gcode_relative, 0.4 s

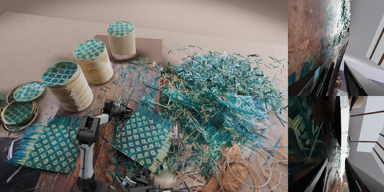R 119 -72 114, 95 -13 -30, 28 -12 95, 43. L 492 59 118, 23 -95 -20, 25 -14 96, 44. Camera -28 -87 1111, 56 6 -82, 11 -99 0

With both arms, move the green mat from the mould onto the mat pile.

T1 G91 G1 X13.8 Y-5.5 Z-0.6 A0.3 B-0.5 C0.3 S41.8
T2 G91 G1 X-6.4 Y-14.4 Z-0.8 A-0.6 B0.0 C-0.4 S43.1
